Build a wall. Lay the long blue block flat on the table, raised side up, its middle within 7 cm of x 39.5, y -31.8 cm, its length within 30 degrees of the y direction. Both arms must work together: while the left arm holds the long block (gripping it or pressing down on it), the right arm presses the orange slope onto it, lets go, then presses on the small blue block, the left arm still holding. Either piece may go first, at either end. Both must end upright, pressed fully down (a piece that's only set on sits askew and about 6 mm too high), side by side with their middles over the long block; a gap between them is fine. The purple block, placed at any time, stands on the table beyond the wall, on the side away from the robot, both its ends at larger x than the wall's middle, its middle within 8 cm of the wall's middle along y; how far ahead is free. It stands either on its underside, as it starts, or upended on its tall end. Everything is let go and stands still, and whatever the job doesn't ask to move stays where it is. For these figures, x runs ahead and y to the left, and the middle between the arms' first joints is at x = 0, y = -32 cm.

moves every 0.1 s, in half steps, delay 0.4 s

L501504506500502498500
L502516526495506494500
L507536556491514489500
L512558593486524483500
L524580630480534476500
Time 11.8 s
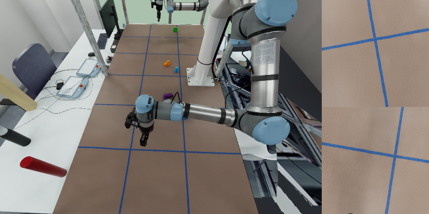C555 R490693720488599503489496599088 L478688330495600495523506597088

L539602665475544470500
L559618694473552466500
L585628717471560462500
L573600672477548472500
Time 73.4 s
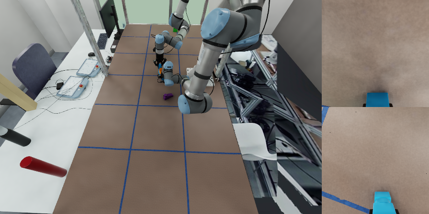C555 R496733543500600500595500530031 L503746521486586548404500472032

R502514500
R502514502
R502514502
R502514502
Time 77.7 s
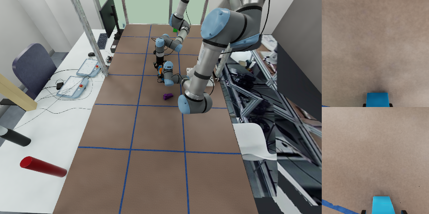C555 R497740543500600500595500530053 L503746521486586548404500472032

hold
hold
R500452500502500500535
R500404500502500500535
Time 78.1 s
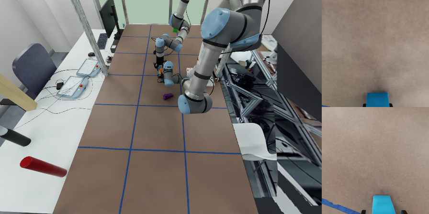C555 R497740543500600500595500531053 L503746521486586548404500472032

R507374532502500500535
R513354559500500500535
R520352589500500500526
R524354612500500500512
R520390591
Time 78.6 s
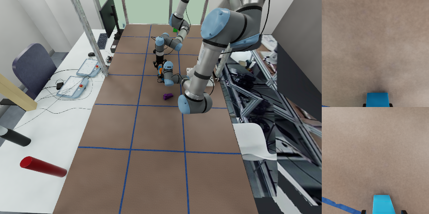C555 R496735543500600500595500530058 L503746521486586548404500472032

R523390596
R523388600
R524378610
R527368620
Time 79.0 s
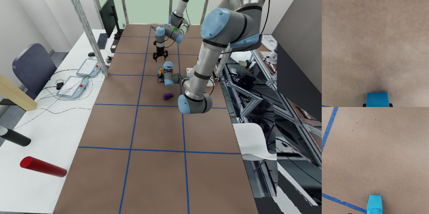C555 R498718552500600500595500530088 L503746521486586548404500472032

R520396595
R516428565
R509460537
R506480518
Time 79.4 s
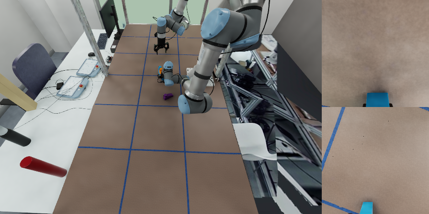C555 R500704564500600500595500530088 L503746521486586548404500472032

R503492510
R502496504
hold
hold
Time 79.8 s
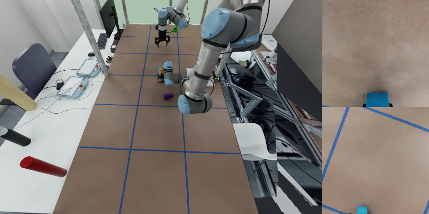C555 R502694573500600500595500530088 L503746521486586548404500472032

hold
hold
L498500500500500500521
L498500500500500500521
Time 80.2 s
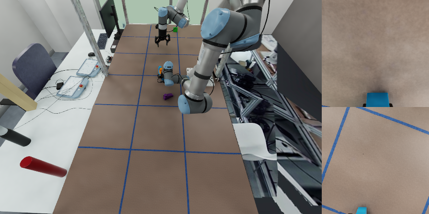C555 R503693574500600500595500530088 L503746521486586548404500472032

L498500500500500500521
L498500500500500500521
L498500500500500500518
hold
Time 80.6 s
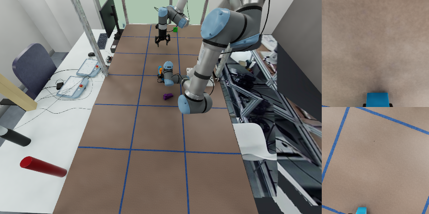C555 R503693574500600500595500530088 L503746521486586548404500472032

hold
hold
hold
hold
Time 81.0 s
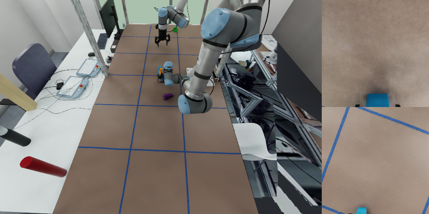C555 R503693574500600500595500530088 L503747520487587548404500472053

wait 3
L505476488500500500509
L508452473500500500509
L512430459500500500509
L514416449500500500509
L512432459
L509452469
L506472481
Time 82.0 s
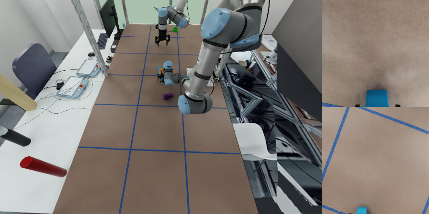C555 R503693574500600500595500530088 L503744520486586548404500472056

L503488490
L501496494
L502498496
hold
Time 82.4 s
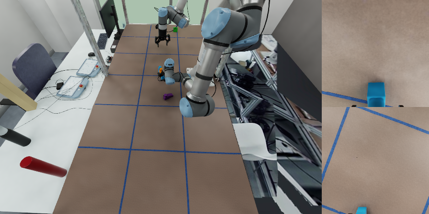C555 R503693574500600500595500530088 L505736515486586549404500473062

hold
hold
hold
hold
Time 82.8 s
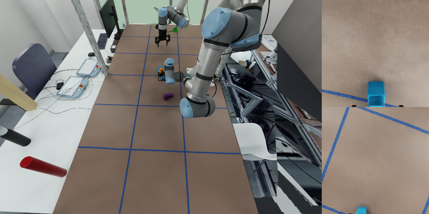C555 R503693574500600500595500530088 L505734514486586549404500473062

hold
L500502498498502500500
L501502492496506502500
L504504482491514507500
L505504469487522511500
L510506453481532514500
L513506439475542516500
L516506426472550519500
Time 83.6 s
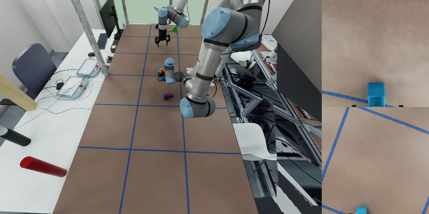C555 R503693574500600500595500530088 L505735514487587548404500473062

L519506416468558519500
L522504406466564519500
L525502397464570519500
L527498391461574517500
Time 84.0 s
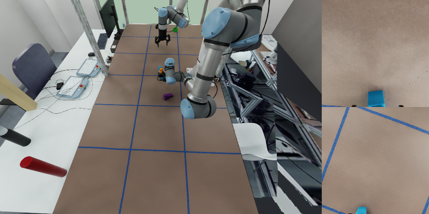C555 R503693574500600500595500530088 L506735509487589543401493486062

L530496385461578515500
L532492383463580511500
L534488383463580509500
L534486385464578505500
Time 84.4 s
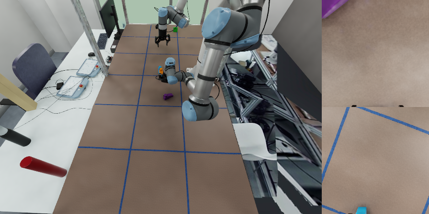C555 R503693574500600500595500530088 L509736498490594533402485513062

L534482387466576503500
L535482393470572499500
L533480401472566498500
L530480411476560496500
